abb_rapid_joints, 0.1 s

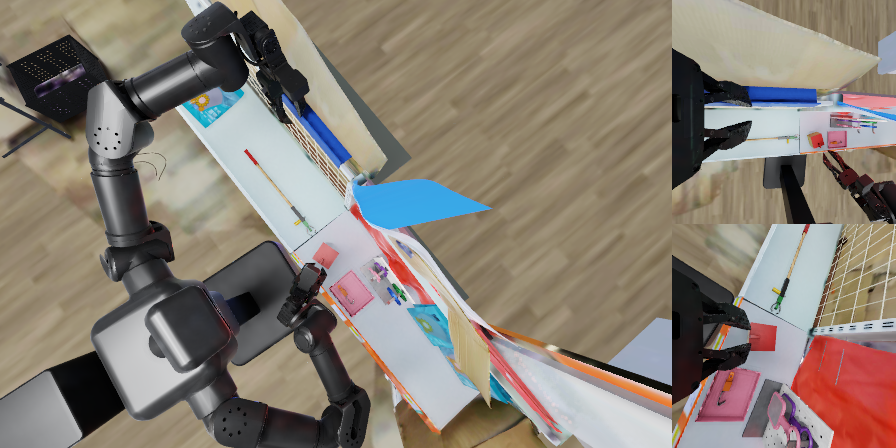R joints -58 -51 76 -138 -118 32 -74, 341 -47 127, 47 24 -85, 47 -89 0, 28. L joints 40 138 44 -63 48 15 -91, 538 345 419, 2 -27 -96, -100 -9 1, 28. Camera 418 -52 1194, 6 10 -99, 84 -55 0
T_ROB_R: MoveAbsJ [-58.0,-51.0,76.3,-137.7,-117.9,32.3,-73.9], vmax, fine, tool0;
T_ROB_R: g_MoveTo 28.4;
T_ROB_L: MoveAbsJ [40.1,137.6,43.8,-62.7,47.6,14.9,-91.0], vmax, fine, tool0;
T_ROB_L: g_MoveTo 28.4;

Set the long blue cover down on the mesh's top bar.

T_ROB_R: g_MoveTo 29.1;
T_ROB_L: MoveAbsJ [37.5,135.8,43.0,-66.9,47.2,16.6,-90.4], vmax, fine, tool0;
T_ROB_L: g_MoveTo 30.0;
